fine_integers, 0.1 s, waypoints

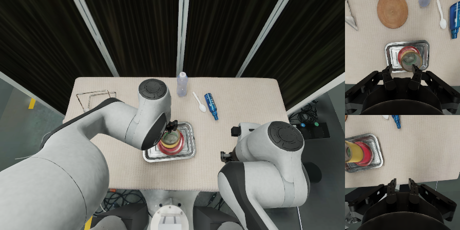R 296 -223 190, -1 0 -100, -4 -100 0, 38. L 407 60 168, 0 0 -100, 6 -100 0, 60. Camera 187 3 858, 39 2 -92, 5 -100 0
29552,-22289,19001,-31394,635,115,3813,40702,6017,16833,-31372,-926,71,6014

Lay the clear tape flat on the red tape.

29579,-22287,19083,-31390,646,67,3823,36369,7864,19662,-31430,-703,101,6042
